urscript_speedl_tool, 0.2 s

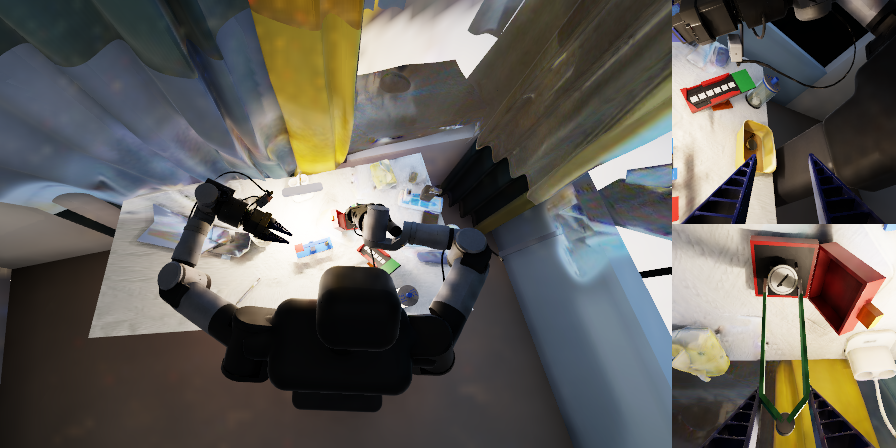R 92 1123 425, -11 86 49, -97 1 -23, 39. L -145 990 265, 91 24 -33, -8 -70 -71, 47. Camera 1297, 1 95 30, 100 -1 0

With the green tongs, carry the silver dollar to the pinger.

speedl(in_tool([-0.013, -0.009, -0.121, -0.06, 0.19, -0.16]), a=5) # right
rq_move(255) # right
speedl(in_tool([0.000, 0.000, 0.000, 0.00, 0.00, 0.00]), a=5) # left
rq_move(137) # left
